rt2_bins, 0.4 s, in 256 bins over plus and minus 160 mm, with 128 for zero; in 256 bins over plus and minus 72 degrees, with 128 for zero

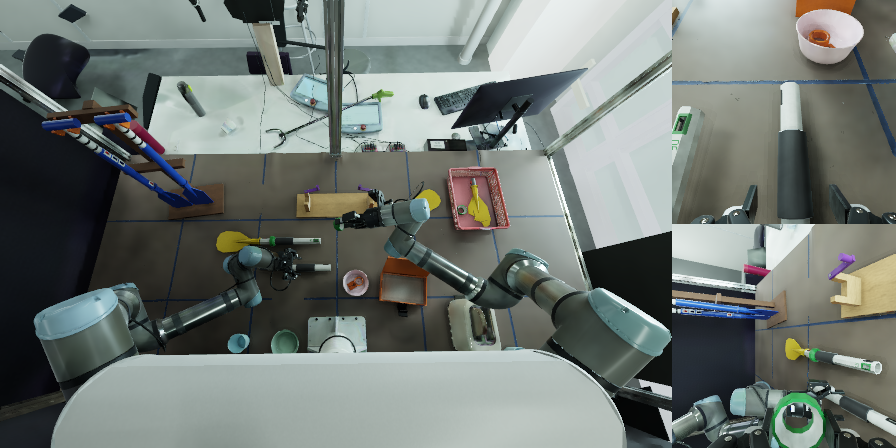R 471 -23 321, 2 87 -49, -1 -49 -87, 50. L 353 173 43, -1 -51 -86, -100 1 0, 71. Camera 152 -4 1276, 32 0 -95, -2 -100 -1

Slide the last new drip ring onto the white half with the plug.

0 128 128 128 128 128 128 225 128 125 123 128 128 128 166
